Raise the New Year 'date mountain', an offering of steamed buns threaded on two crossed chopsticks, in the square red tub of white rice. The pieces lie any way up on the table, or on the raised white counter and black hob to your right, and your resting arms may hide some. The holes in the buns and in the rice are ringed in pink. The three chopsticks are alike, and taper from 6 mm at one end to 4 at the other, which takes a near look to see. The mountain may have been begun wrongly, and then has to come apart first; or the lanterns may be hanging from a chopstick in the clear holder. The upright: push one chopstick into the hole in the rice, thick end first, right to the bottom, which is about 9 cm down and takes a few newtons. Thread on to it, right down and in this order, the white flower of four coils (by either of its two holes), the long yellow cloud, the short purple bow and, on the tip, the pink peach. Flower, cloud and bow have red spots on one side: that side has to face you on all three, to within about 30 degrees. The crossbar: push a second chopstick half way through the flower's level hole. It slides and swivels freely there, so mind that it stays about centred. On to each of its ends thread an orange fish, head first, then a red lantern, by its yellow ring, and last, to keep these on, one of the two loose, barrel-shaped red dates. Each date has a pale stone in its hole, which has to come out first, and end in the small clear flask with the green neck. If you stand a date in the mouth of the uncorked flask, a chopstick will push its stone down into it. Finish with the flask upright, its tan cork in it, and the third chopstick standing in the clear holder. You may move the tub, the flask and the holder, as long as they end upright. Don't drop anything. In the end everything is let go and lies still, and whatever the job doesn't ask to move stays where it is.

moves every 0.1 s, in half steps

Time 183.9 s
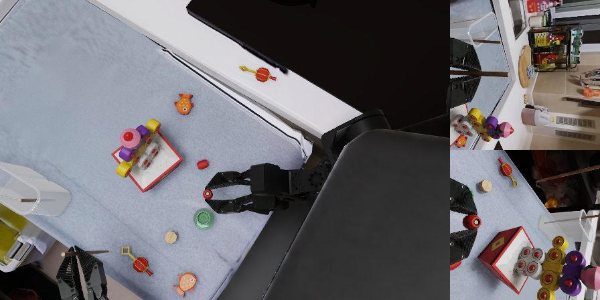C577 R491705272418558498498500600020e621637297 L440669248465517592593501536005e525636132

R466486455502480503490
R489506451500486500490
R499512456501492502490
R507526468
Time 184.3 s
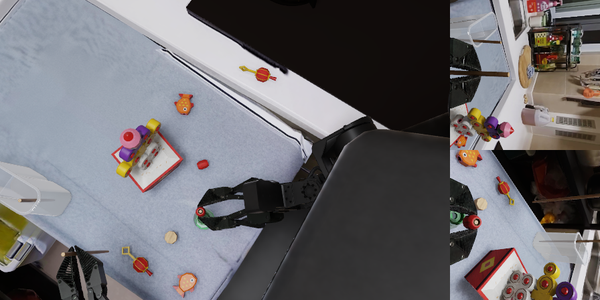C577 R489706263418557491489500599020e617639298 L440669248465517592593501536005e525636132

R506530483
R502526496
R501520497
R500510500
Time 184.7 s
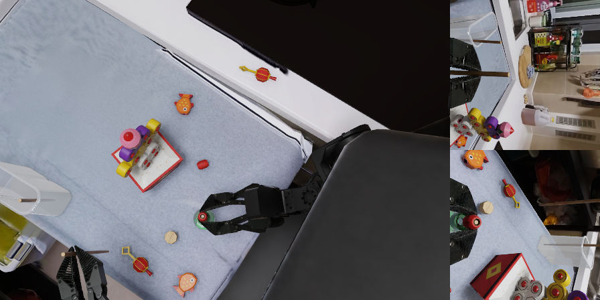C577 R489710261418557491489500599020e616640297 L440669248465517592593501536005e525636132

R500504500
hold
hold
R499504498
R498506497499500503490
